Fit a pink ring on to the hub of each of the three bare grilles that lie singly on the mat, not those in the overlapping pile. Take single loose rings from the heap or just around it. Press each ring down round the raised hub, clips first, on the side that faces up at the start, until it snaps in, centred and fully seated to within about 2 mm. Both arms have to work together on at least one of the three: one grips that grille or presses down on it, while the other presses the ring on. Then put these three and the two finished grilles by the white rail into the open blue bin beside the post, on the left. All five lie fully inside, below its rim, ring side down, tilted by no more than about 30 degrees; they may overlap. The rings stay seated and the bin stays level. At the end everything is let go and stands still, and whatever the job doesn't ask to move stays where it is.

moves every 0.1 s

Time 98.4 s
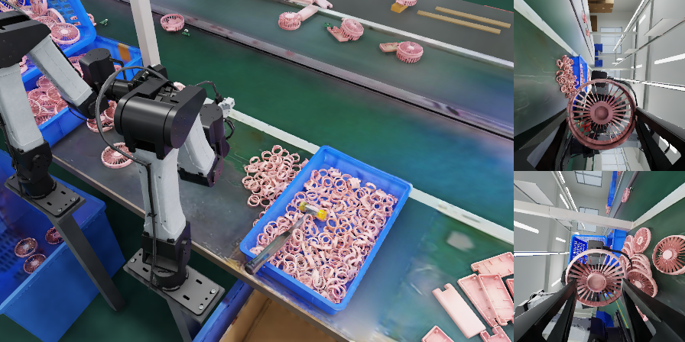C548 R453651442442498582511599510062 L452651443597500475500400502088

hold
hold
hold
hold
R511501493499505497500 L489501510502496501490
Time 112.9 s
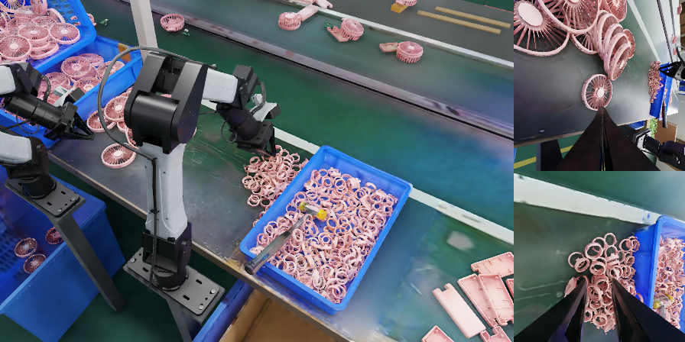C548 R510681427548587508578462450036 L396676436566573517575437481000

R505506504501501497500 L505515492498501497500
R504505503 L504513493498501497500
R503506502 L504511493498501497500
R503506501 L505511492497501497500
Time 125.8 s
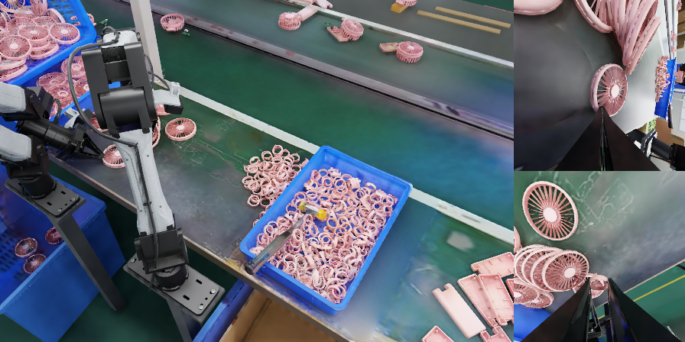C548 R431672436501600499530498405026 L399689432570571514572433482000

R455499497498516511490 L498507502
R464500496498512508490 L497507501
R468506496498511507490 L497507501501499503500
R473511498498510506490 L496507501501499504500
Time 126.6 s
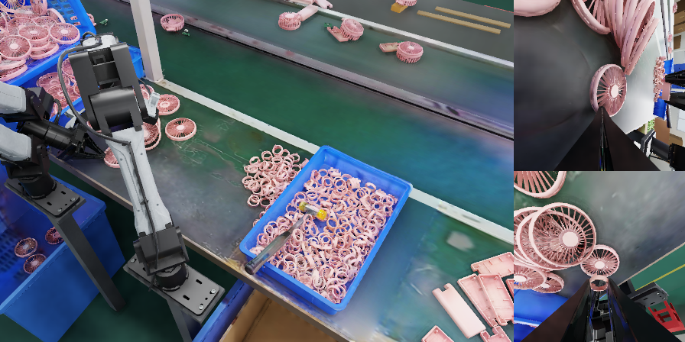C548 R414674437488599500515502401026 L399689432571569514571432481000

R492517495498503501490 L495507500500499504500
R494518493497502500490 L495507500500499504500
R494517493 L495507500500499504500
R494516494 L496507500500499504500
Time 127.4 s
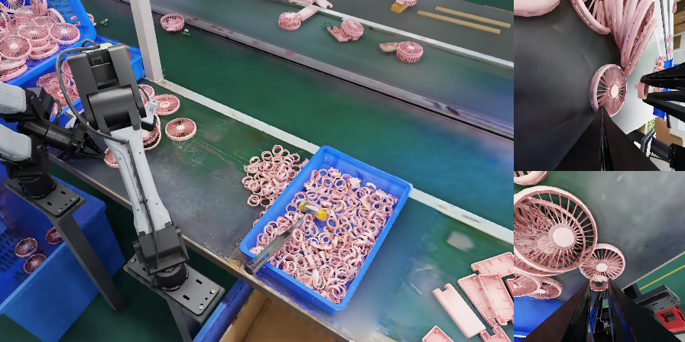C548 R411679437487599500512502401026 L399689432571569514570431481000

R499508492 L495507500500499504500
R499508492 L496507500500500504500
R499506493 L496507500500500504500
R499505495 L496507500500499504500
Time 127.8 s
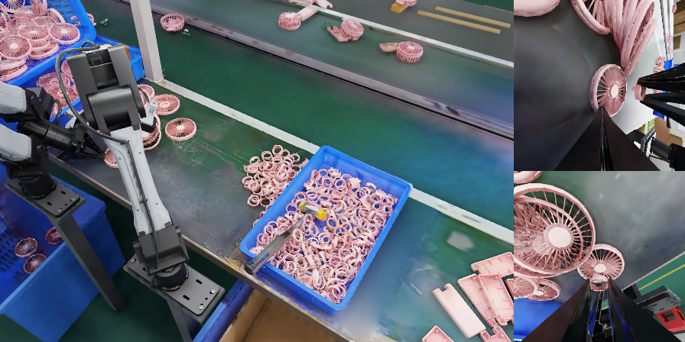C548 R411680437487599499512501401026 L400689432571569514570431481000

R499504495 L495507500500499505500
R499504495 L495507500500499505500
R499504495 L495507500500499505500
R499504495 L495508499499499504500
R499504495 L495508499499499504500
R500504495 L495508499499499505500
R500503496 L495507500500499505500
R500502498 L495507500500499505500
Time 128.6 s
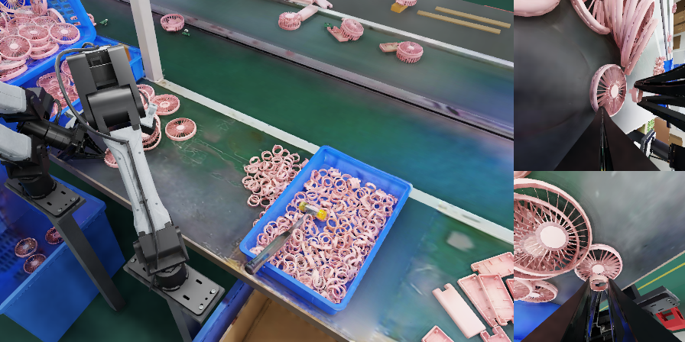C548 R411681436487599498512500401026 L400689432571569514570431481000

L495508500499499504500
L495508499499499504500
L495508500500499505500
L495507500500499505500
R499503500 L495507500500499505500
R498506500 L495508499499499504500
R497508501500500499490 L495508500499499504500
R498507501 L495508500499499505500
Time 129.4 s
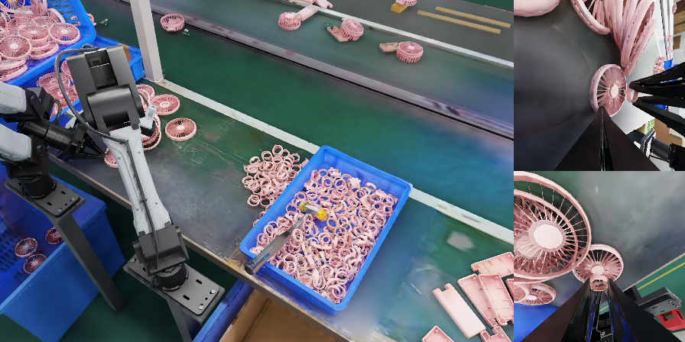C548 R411683435487599498512499401026 L400689432571569514570431482000

R499507501 L495507500500499505500
R501507502 L495507500500499505500
R501507501 L495507500500499505500
R501505501 L495508499499499505500
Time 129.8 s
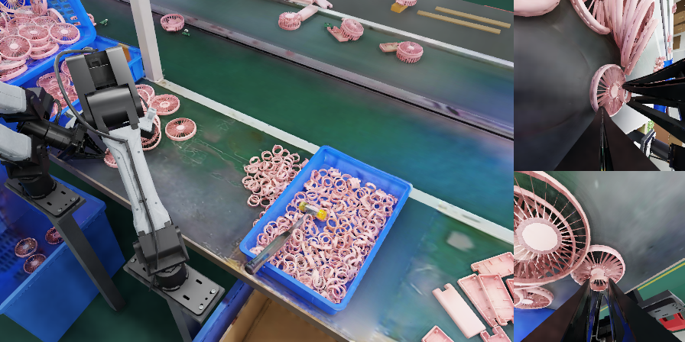C548 R410685435487599497512499401026 L400689432571569514570431482000

R501503502 L495508499499499504500
R501501502 L495508499499499505500
L495508500499499505500
L495507500500499505500
L495508500499499505500
L495507500500499505500
L495508500499499505500
L495507500500499505500
L495508499499499504500
L495508500500499505500
R502503500 L495508499499499505500
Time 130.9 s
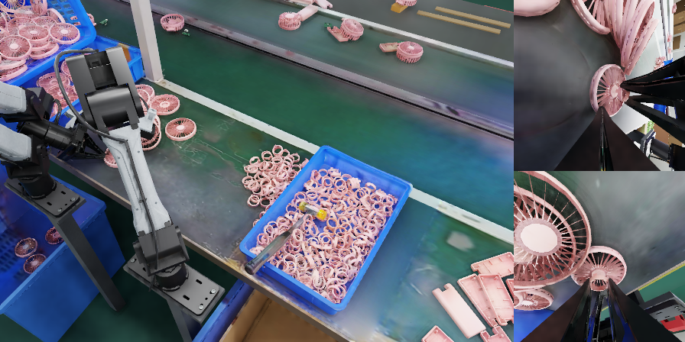C548 R410686436487599498512499401026 L400689432571569514570431482000

R501506500 L495507500500499505500
R501506500 L495508499499499505500
R500507501 L495508499499499505500
R500507502 L495508499499499505500
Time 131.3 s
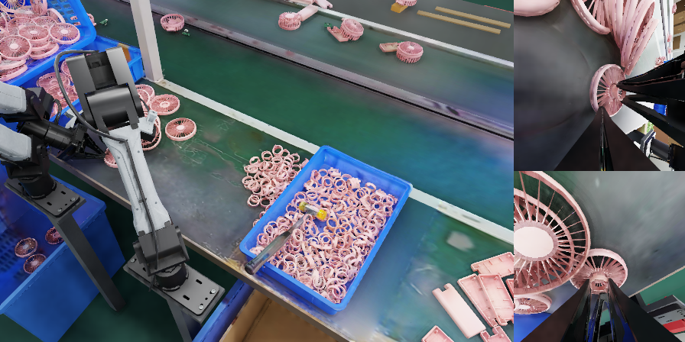C548 R410687435488599498512499401026 L400689432571569514570431482000

R500507501 L495508499499499505500
R501509500 L495508499499499505500
R501509500 L495508499499499505500
R502509500 L495508499499499505500
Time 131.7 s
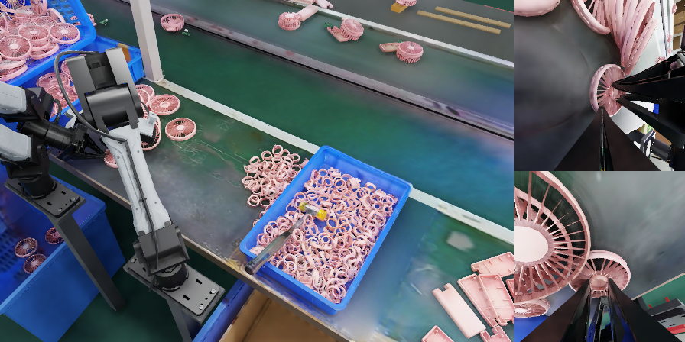C548 R410689436488599498513500401026 L400689432571569514570431482000

R502509500 L495508499499499505500
R502511500 L495508499499499505500
R502511500 L495508499499499505500
R502514500 L495508499499499505500
R500500500500500500490 L495508499499499505500
L495508499499499505500
L495508499499499505500
L495508499499499505500
L494499499499499505500
L493490499499499505500
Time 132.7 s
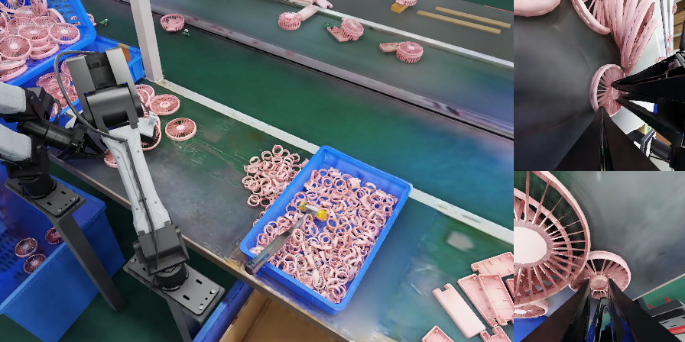C548 R410689436488599498513500401026 L399689432571569514571432482000

L492476500500499504500
L491463501500500504500
L492470501500500503500
R500499498 L495483496498501503500
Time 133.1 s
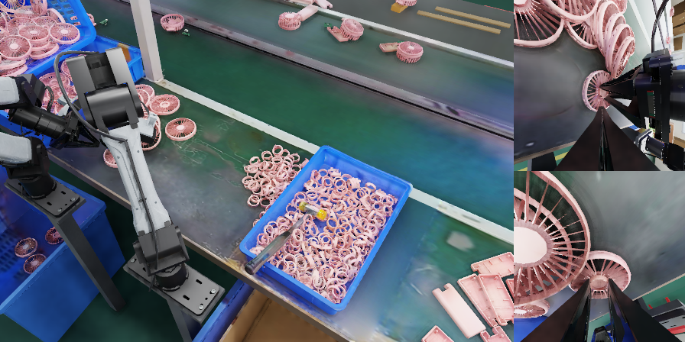C548 R410689436488599498513500401026 L398680434569570518572434480000

R500498494 L497497492496501502500
R501495488 L499488501498499502500
R501492483 L500477510501498501500
R502484478 L501467518502496500500
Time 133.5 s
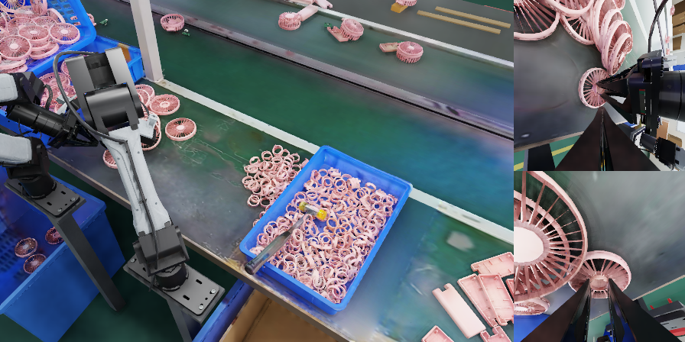C548 R410689434487599500512502401026 L398677433570570515572433482000

R502476474 L502463520502495500500
R502460477 L505464520501494498500
R501445483 L507465520500494497500
R503444490508498506490 L510468524500494495500
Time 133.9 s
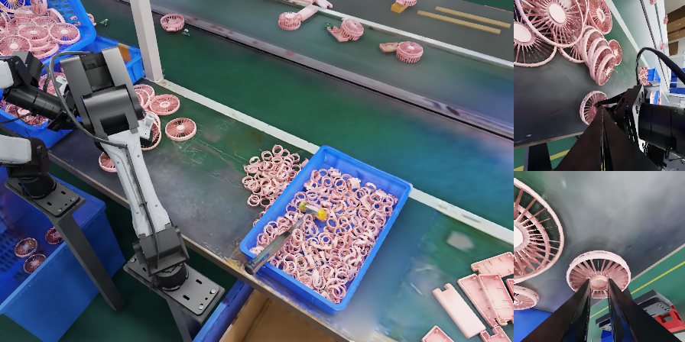C548 R411682427489599497513499401026 L400667439570569519571432483000

R503449495515496510490 L513469527501494494500
R506457496520495514490 L516472531502494492500
R505464500522493516490 L517473536503494492500
R505466509524494518490 L518473539505493491540
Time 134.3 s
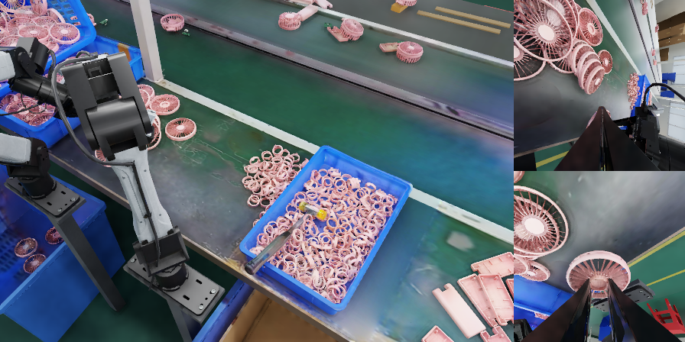C548 R413673422481598509515512402026 L404662444573565519568428486000

R506466517526495519490 L520471541506494490540
R510467522527497521490 L522472541506494489540
R512467525527499522490 L524470542506495488540
R516468528526501523490 L526471542506495487540
